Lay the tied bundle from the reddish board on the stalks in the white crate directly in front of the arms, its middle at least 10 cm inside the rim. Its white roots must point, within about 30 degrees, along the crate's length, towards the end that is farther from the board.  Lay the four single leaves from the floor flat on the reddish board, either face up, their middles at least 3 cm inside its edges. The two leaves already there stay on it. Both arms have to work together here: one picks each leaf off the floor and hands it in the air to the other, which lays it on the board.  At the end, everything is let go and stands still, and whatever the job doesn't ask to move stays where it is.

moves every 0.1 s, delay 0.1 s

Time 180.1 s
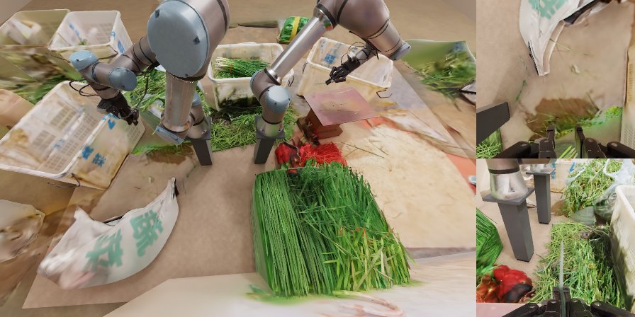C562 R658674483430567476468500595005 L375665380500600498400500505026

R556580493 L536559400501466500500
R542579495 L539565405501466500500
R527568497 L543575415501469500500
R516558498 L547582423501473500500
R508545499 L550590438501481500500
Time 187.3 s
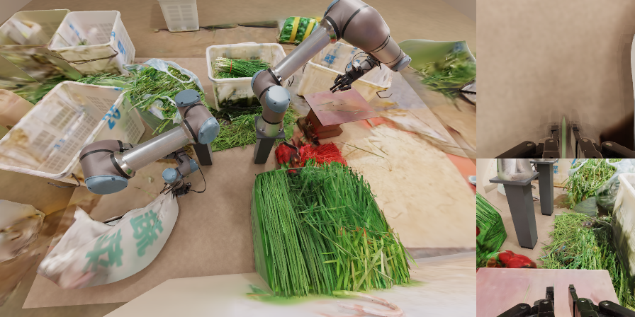C562 R668684483430567477468500595019 L415785334500600500409500458017

hold
L500502500
L500503500
L500504500
L500504500
L500503500
L500503500
L501502500
hold
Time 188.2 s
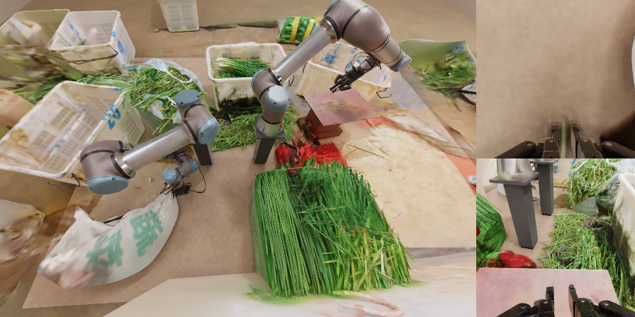C562 R668684483430567477468500595019 L415785334500600500409500458017

hold
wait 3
L500500500500500500491
L500500500500500500491
L499500500500500500488
L499500500500500500488
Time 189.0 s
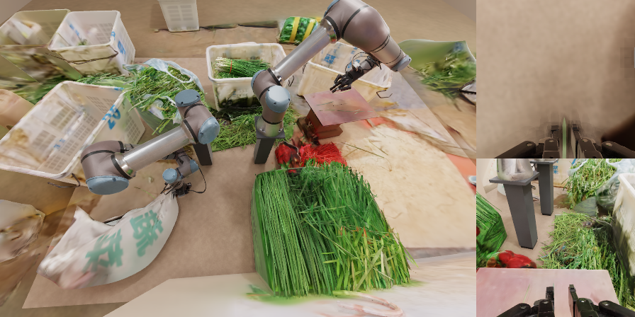C562 R668684483430567477468500595019 L415786334500600500409500458012

L499500500500500500490
L499500500500500500494
L499500500500500500493
L499500500500500500495
L500499500500500501495
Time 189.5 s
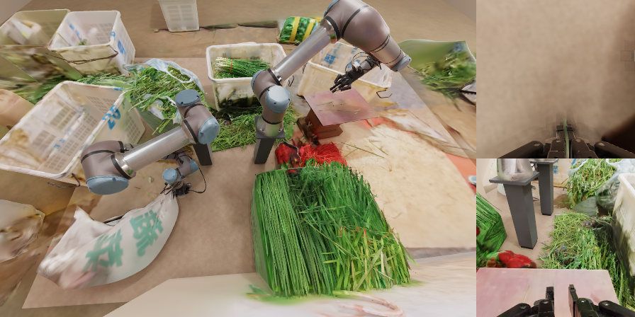C562 R668684483430567477468500595019 L415786334501600500409501458005

L500499500500500501495
hold
hold
hold
hold
hold
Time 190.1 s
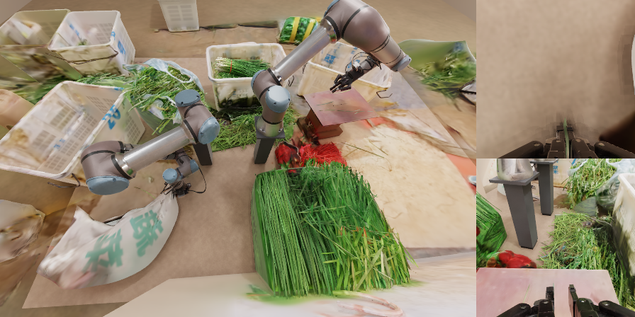C562 R668684483430567477468500595019 L415785334499600500409499458005

hold
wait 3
R490494501 L499489499
R480488501500501500500 L499477498
R456474501500504500500 L494450489
R436461502500506500500 L489426481
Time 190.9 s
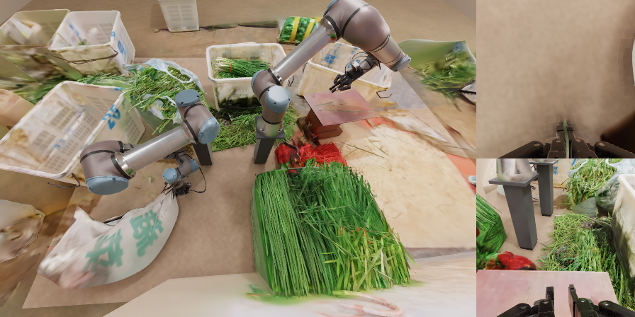C562 R665682483429567477469500595019 L415782334500600500409500458005

R419452502500508500500 L486406476
R408447502500509500500 L484394474
R400447503500509500500 L485386478
R396448504500510500500 L486382483
R394451505500510500500 L484381492
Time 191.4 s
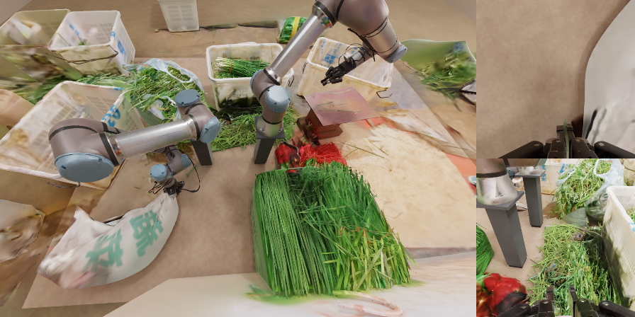C562 R639667484427567483477500597019 L410753326500600500409500458005

R392454505501510500500 L481381500
R390457506501510499505 L474383511
R389460506500510499505 L468386519
R388464507500509499506 L462390527
R387467508500509500505 L457393533
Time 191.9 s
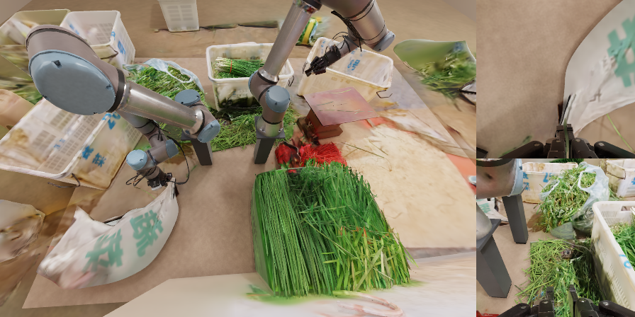C562 R603652486426567492489500599024 L401714329500600500409500458005

R386471509500509500500 L454397543500508500495
R386475510500510500500 L453401551500515500495
R385478511500510500500 L454408563500522500495
R385481511500510500500 L456415573500527500495
R384485512500510500500 L460424585500529500495
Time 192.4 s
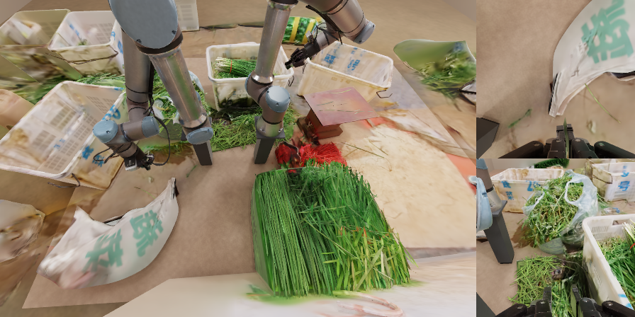C562 R573645489426567498498500600025 L388688342500600500405500470005

R384488512500510500500 L464432593500530500495
R384491513500510500500 L468440600500530501495
R384493513500510500500 L471446605500530501495
R383495514500509500500 L474452609500530501495
R383496514500508501500 L476457611500530501495
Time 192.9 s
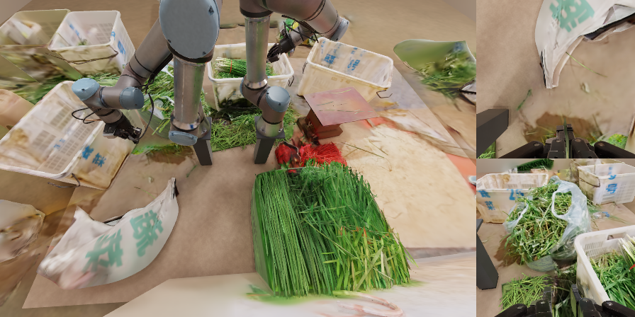C562 R538642494427568506508500600025 L378669371500600500400500501005

R383496513501505501505 L478461614500530501495
R383496513501503501505 L479464615500531500495
R382495512501501501506 L482467617500531500495
R382495512500501501506 L484469618500531500495
R398495510 L489471619500531500495
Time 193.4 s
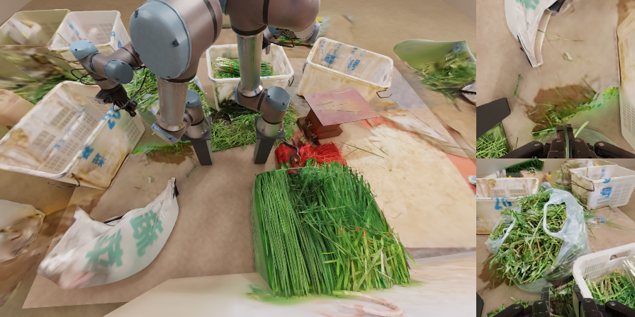C562 R503641499427568510513499599030 L371658405500600500405500532005

R415496507 L494472620500530500495
R442497504 L504473620500530500495
R464499502 L513474620500530500495
R480500500 L527476617501530501495
R490500500 L538478614501531501495
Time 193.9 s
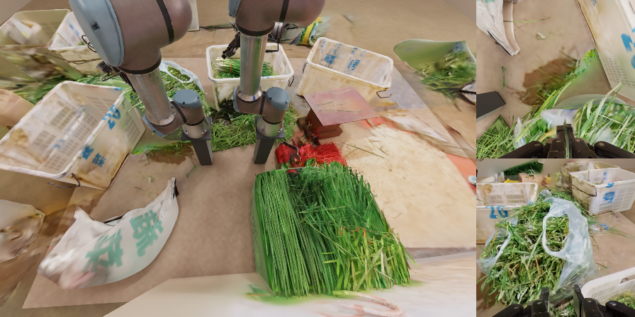C562 R483640501427567510513500599030 L371650441500600500420500560005

R495500500 L553482608501531500495
R498501500 L564484602500531500495
R499501500 L578488592500530500495
L588491583500530500495
L597494572500530500495
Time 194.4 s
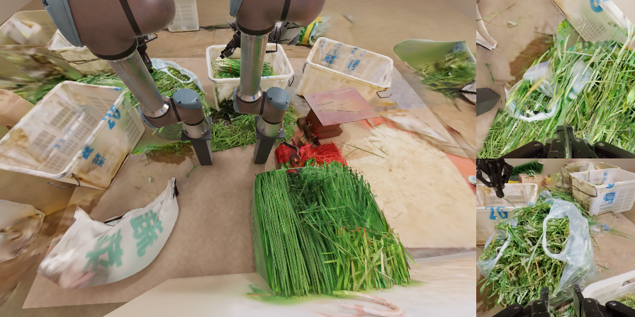C562 R482640501426567510513500599030 L388646472500600500443500582005

L604497564501530500495
L609499554501531500495
L613501547501531500495
L615503542501531500495
L617505538500530500495
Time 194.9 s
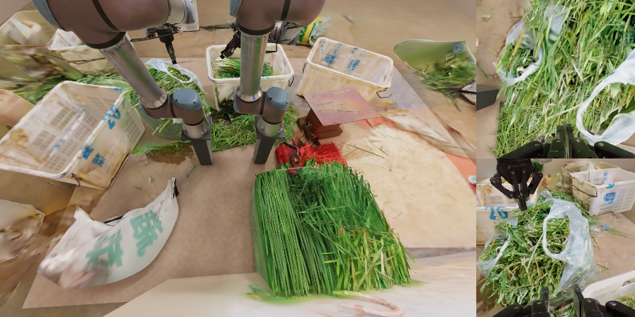C562 R482641501426567510513500599030 L420645489500600501472500596005

L617505536500530500495
L618505536500530500495
L601503531501526500495
L584503525501522500495
L558501517501515500495
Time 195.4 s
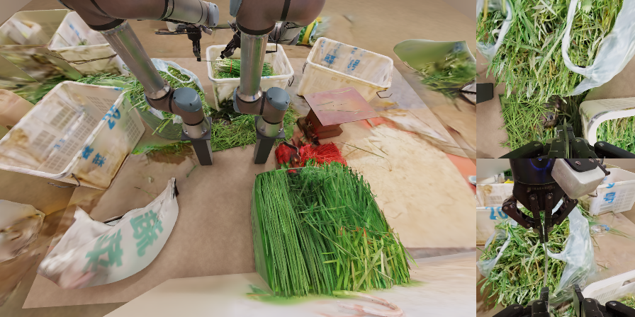C562 R482641501426567510513500599030 L453647500500600500502500600005

L536500511500509500495
L520500506500505500495
L510499504
L505499502
L503499501
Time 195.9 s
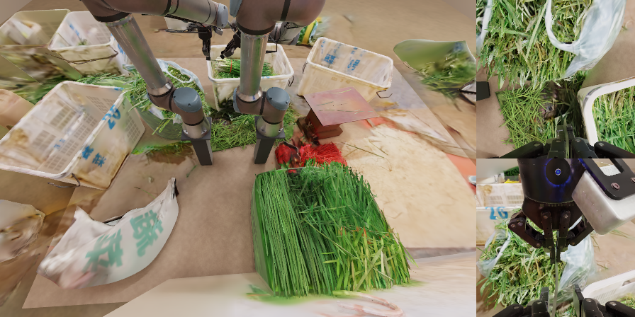C562 R482641501426567510513500599030 L461648502500600500510500600005

L502499501
hold
hold
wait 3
R493505501
R486510502
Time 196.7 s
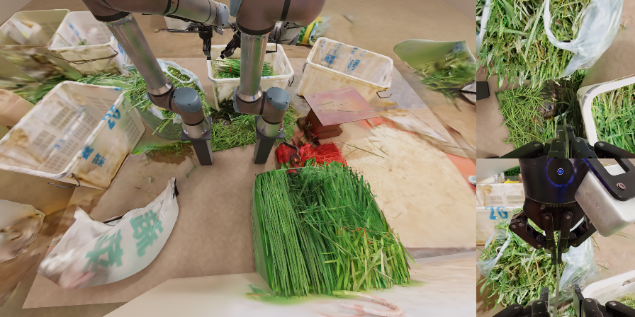C562 R482640501426567510513500599030 L462647503500600500510500599005

R476517503500500500492
R469523504500500500492
R473523503500500500491
R480522502
R488517501
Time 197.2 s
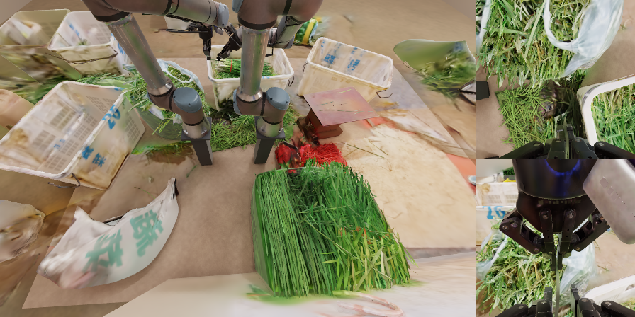C562 R475646502426567510513499599022 L462647503500600500510500599005

R494513500
R497509500
R498506500
R499504500499500500478
R500503499499500500478
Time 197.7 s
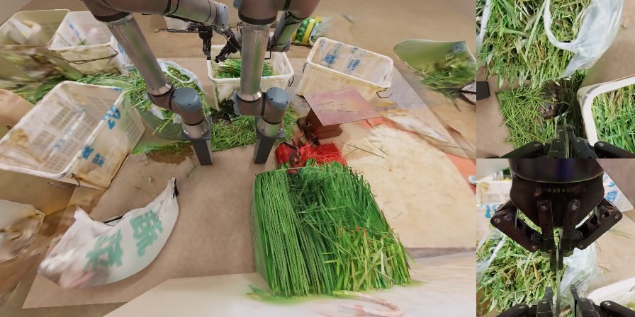C562 R473648502426567510513499599022 L462647503500600500510500600005

R500502499499500500478
hold
R500501500500500500493
R500501500500500500495
R500501501500500500495
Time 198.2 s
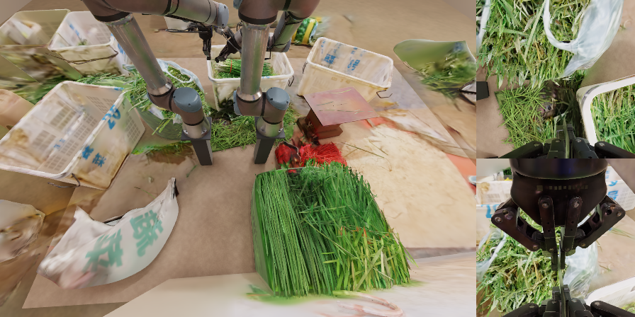C562 R473649502426567510513500599005 L462647503500600501510499600005

R501500501500500500495 L500500499500500500521
R501500501 L500500499500500500521
R501500500 L500500499500500500521
L500500499500500500521
R512500499 L490494500500500500516
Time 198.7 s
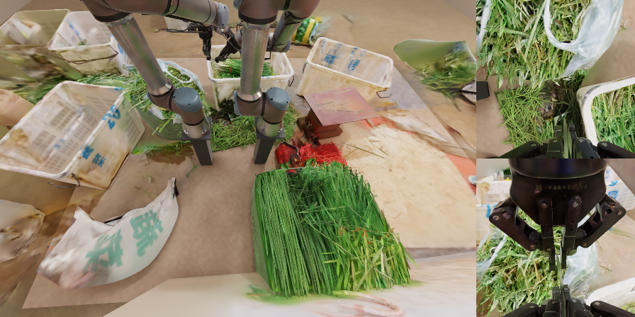C562 R473649502426567510513500599005 L461647503500600501510499600024

R523501498 L481487500
R551501496 L454476498500497500500
R575501493 L432465496500494500500
R595501490 L412467488500484500500
R606501488500499500495 L399472480500475500500
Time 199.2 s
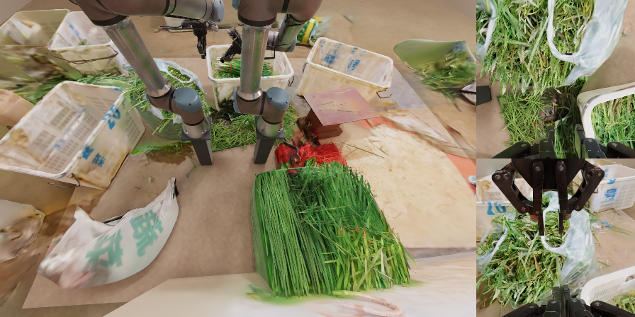C562 R487649501427567510513500599005 L450641502500600500506500600026

R612502486500496500495 L392482471500467500500
R615501486500493500495 L389491465500462500500
R616500486500491501495 L388497460500460500500
R617500486501490501495 L387502457500459500500
R617500485500489501495 L388504453500458500500
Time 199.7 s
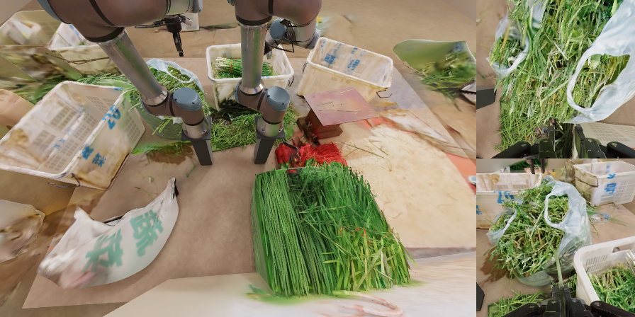C562 R521650498427568506508500600005 L417637493500600500471500596026

R618500485500489501495 L389505450500458500500
R618501485500489501495 L394507443500457500500
R619501486500489501495 L398508436500457500500
R619502486500489501495 L407510425500457500500
R619503486500489501495 L415511416500457500500
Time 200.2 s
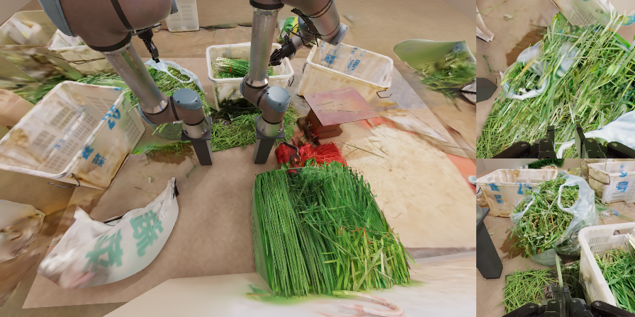C562 R557650494426567497496500600005 L384639477500600500432499573026

R619505487500489501495 L427514406500458500500
R619507488500489500495 L438515399500458500500
R619510489500489500495 L451516392500458500500
R619513489500489500495 L462516388500458500500
R619517491500489500495 L474517384500457500500
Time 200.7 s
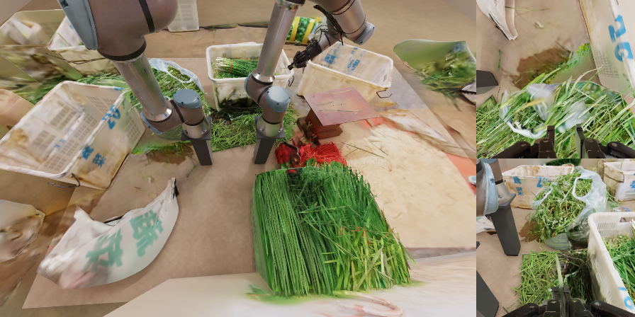C562 R593652491427567489485500599005 L364644447500600500407500537026

R618521492500489500495 L483518382500457500500
R617527494500489500495 L490521382500457500500
R615533496500489500495 L495524382500457500500
R611543499500490500495 L498531384501458500500
R608551502500492501495 L499537385501458500500
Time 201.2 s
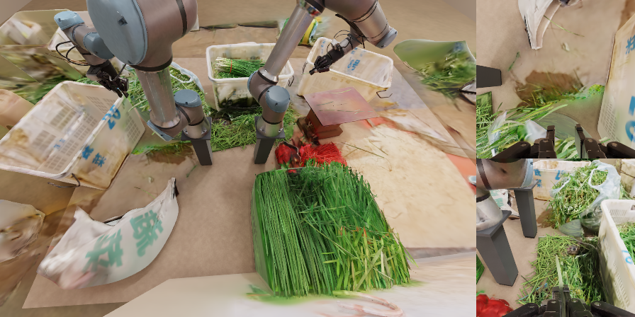C562 R628659490429567480474500596005 L360650412500600500400500493026

R600562505500494501495 L500545388501458500500
R593571506500497501495 L500552391500458500500
R579577506 L501561396500457500500
R567582505 L501568400500457500500
R551581504 L501576406500457500500
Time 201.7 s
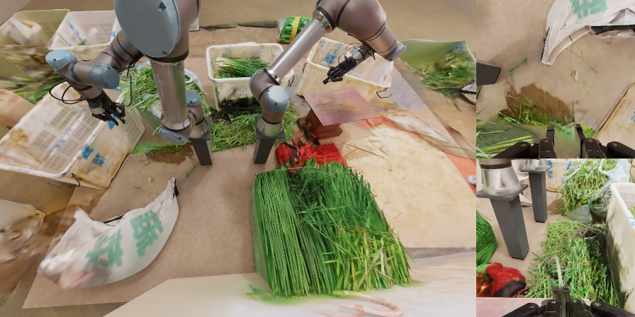C562 R656679491429567477469500595005 L359665379500600500413500451026

R538579503 L501582411500457500500
R524568502 L501589418500462500500
R514558501 L501594423500467500500
R507545500 L501599428500477500500
R503534500 L501602432500485500500
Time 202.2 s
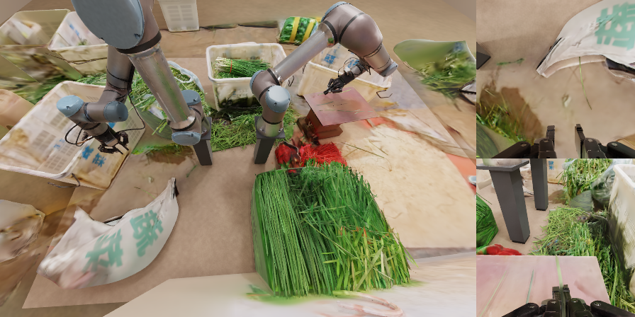C562 R665699492429567477469500595005 L358691354500600500439500421026

R502524500 L501605437500492500500
R501517500 L501606440500496500500
R501512500 L501609446
R500508500 L501612450
R500505500 L501615457
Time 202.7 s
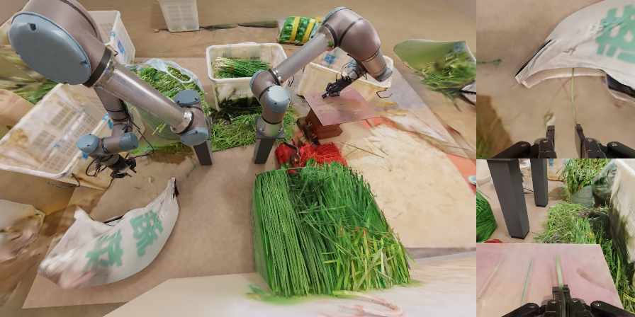C562 R666705492429567477469500595005 L358722336500600500445500417026

R500503500 L501617462
R500502500 L501615470
L502613476
L502606484
L502599489
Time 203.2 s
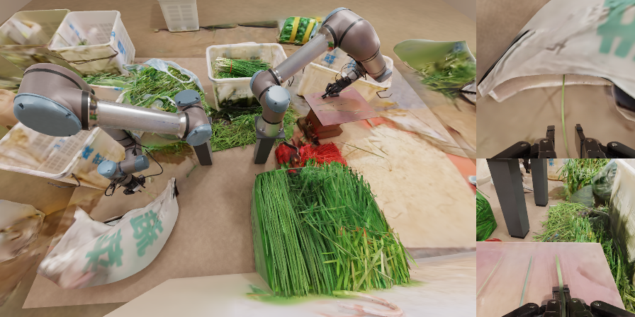C562 R666706492429567477469500595005 L358756326500600500445500417026

L502578494
L501560496
L501538498
L501523499
L501512499
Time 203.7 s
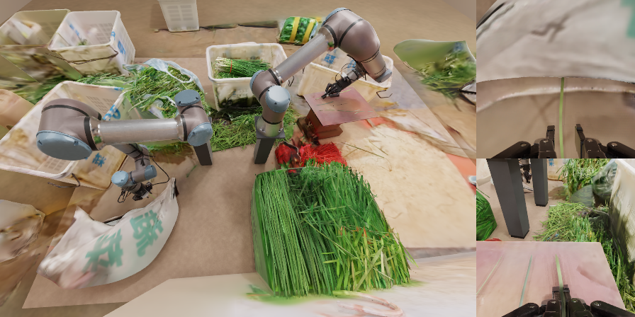C562 R666706492429567477469500595005 L358776324500600500445500417026

L500506500
L500503500
L500502500
hold
hold
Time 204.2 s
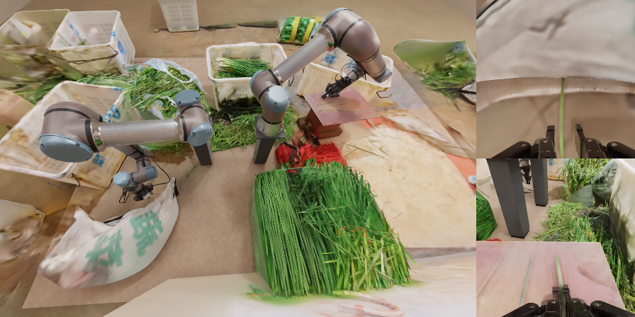C562 R666706492429567477469500595005 L358777324500600500445500417026

hold
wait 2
R500500500500500500514 L500503500
R500500500500499500514 L501507500
R500500500500499500514 L501512501500499500494
R500500500500500500514 L501516502500498500494
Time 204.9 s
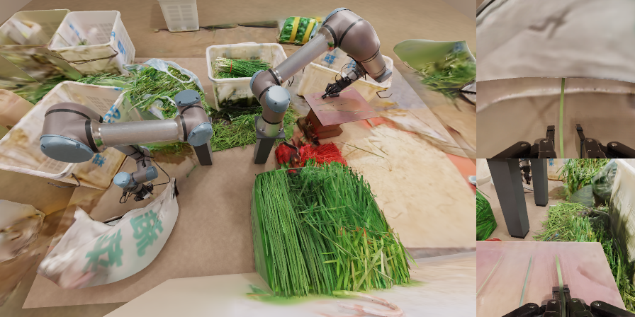C562 R666706492429567477469500595016 L358778324500600500445500417026

R497490502 L501518502500498500491
R495479503 L501518502500498500491
R490458505 L501516502500499500494
R486439507 L500514502
R485434507 L500511501
